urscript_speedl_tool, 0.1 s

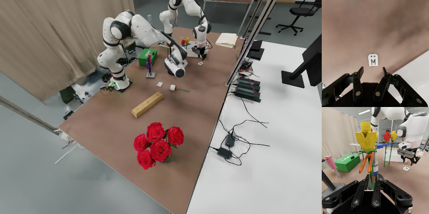R 116 682 1036, 1 37 93, 100 1 -1, 25. L 446 807 1310, 22 96 16, -52 -2 85, 66. Camera 882, -4 80 60, 100 5 0

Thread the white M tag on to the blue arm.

speedl(in_tool([-0.045, 0.002, -0.122, 0.00, 0.00, 0.00]), a=5) # right
rq_move(184) # right
speedl(in_tool([-0.001, 0.000, 0.102, 0.01, 0.04, 0.01]), a=5) # left
rq_move(61) # left
